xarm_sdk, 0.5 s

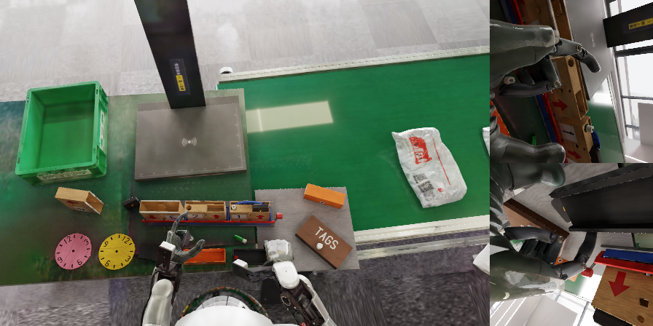R 298 -109 76, -2 1 -100, 99 16 -2, 53, tips 22 105 123, 23 168 124, 2 108 56, -15 114 66, -36 110 60. L 369 125 183, 38 -92 11, -91 -39 -12, 92, tips 24 -93 133, 22 -200 119, 2 -109 60, -15 -115 69, -37 -114 64. Camera 73 -34 1300, 43 -1 -90, -3 -100 -1
right.set_servo_cartesian([297.5, -109.1, 75.8, -179.0, -0.9, 99.0])
right.set_gripper_position(497)
right.move_thumb(22.4, 104.5, 123.0)
right.move_index(22.6, 168.3, 124.0)
right.move_middle(1.8, 107.6, 56.2)
right.move_ring(-14.9, 114.3, 65.6)
right.move_little(-36.0, 109.9, 60.4)
left.set_servo_cartesian([369.0, 125.1, 182.7, -47.0, -80.7, 160.0])
left.set_gripper_position(850)
left.move_thumb(23.6, -92.6, 133.1)
left.move_index(22.4, -200.5, 119.1)
left.move_middle(1.7, -109.1, 60.1)
left.move_ring(-14.8, -114.9, 68.6)
left.move_little(-36.9, -114.3, 64.4)

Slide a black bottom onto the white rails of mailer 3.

right.set_servo_cartesian([296.9, -106.4, 79.0, -179.3, -1.7, 99.5])
right.set_gripper_position(77)
right.move_thumb(22.4, 104.3, 123.2)
